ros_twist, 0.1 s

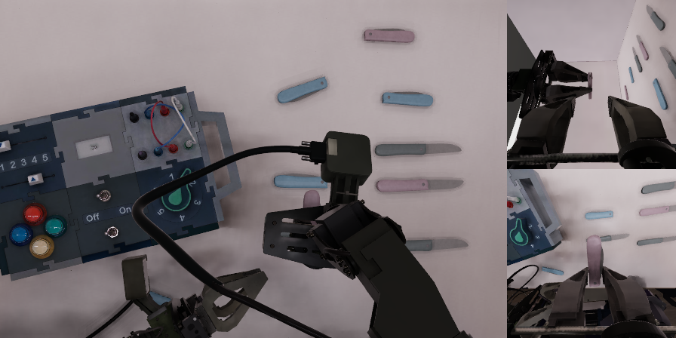R 267 -149 204, 0 0 -100, -14 -99 0, 22. L 216 -76 194, 51 -86 0, 0 -1 -100, 44. Camera 301 -4 844, 8 -11 -99, -4 -99 11

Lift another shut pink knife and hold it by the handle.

right_twist: {linear: {x: -0.012, y: 0.006, z: 0.002}, angular: {x: 0.00, y: -0.02, z: 0.29}}
right_gripper: {position: 0.000}
left_twist: {linear: {x: 0.000, y: 0.000, z: 0.000}, angular: {x: 0.00, y: 0.00, z: 0.00}}
left_gripper: {position: 0.044}
